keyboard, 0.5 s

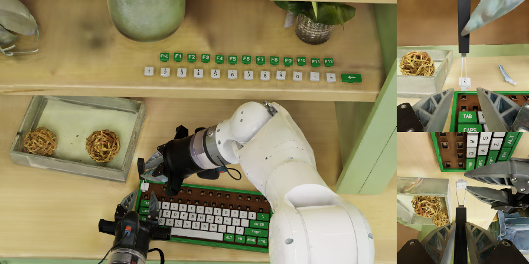R -94 1049 563, -72 68 10, -13 0 -99, 15. L -99 1136 543, 12 22 97, 99 0 -13, 31. Camera 1196, 1 85 53, 100 -2 0

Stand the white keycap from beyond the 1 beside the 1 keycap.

R> x15 L> a1 r4 w7 i2 l1
